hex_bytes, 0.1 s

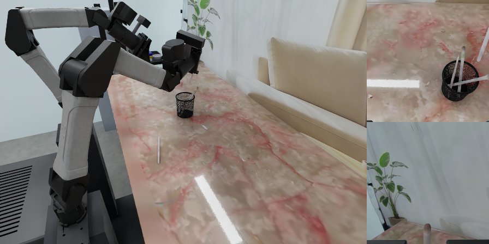R 51 266 825, 45 -14 88, 88 24 -41, 5. L -151 297 861, 70 65 30, 39 1 -92, 31. Camera 530, 0 56 83, 100 0 0

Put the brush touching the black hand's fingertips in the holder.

7DE7F780881E7FD7E4FFF800800800800800800953
